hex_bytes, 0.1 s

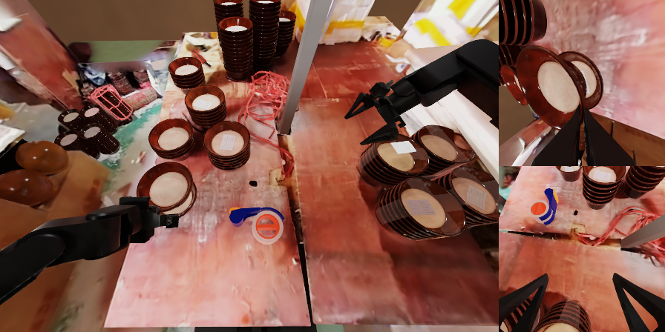R 311 370 340, -60 79 -9, -14 0 99, 99. L -260 467 127, 3 88 48, -1 48 -88, 5. Base. Camera 599, 0 87 50, 100 0 0

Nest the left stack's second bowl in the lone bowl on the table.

8008008008008008000197DE83487E81A7F27FBFFF800800800
